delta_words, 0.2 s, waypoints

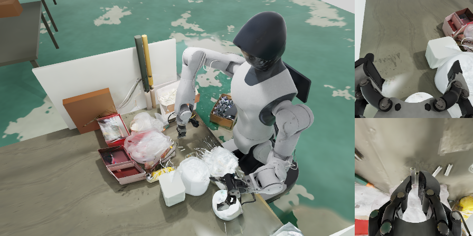R 4 1136 850, -7 100 -3, 37 0 -93, 12. L 137 891 357, -95 30 -12, -12 0 99, 121. Camera 1186, -1 74 67, 100 2 0

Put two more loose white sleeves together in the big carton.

R left 2 up 56 away 36 ccw 2 tipleft 1 close 7
